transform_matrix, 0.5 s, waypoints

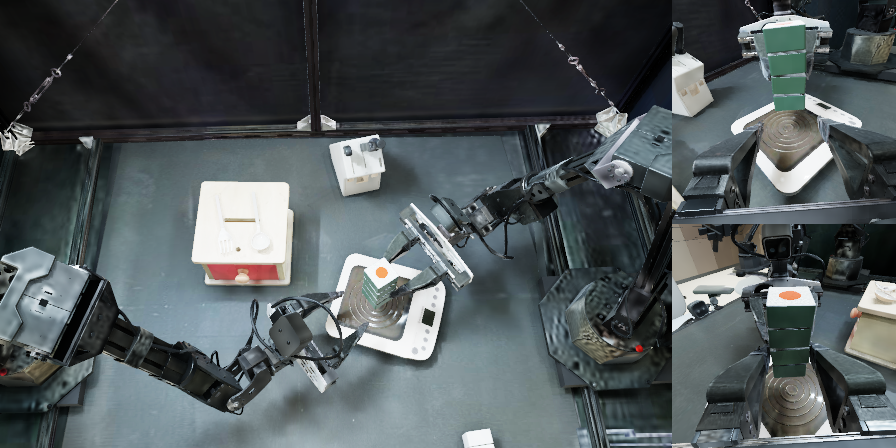R 58 -104 121, -53 84 -13, 85 53 0, 37. L 22 -47 89, 54 -83 -13, -84 -54 0, 54. Camera -265 -12 972, 45 -2 -89, -4 -100 0
right matrix: -0.065 0.846 -0.529 0.058 0.108 0.533 0.839 -0.104 0.992 -0.003 -0.126 0.121; gripper: 0.037
left matrix: 0.066 -0.839 0.541 0.022 -0.110 -0.545 -0.831 -0.047 0.992 -0.004 -0.128 0.089; gripper: 0.054

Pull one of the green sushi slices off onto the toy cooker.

right matrix: -0.060 0.850 -0.524 0.060 0.107 0.527 0.843 -0.104 0.992 -0.006 -0.123 0.120; gripper: 0.000
left matrix: 0.099 -0.850 0.517 0.046 -0.094 -0.526 -0.846 -0.083 0.991 0.035 -0.132 0.095
